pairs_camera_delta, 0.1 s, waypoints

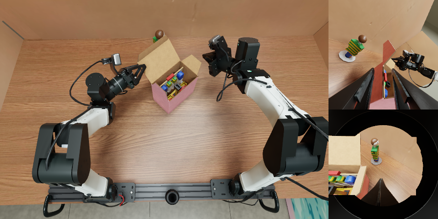R 164 -213 721, -58 -46 67, 74 -64 20, 0. L -88 -160 678, 73 -64 24, 46 21 -86, 39. Camera 784, 0 -35 -94

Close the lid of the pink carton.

R: position x=-4 y=+7 z=+12 rotation rx=-2.4 ry=-1.1 rz=-0.6 | L: position x=+0 y=+0 z=-1 rotation rx=+0.2 ry=-0.3 rz=-0.1 grip=+1
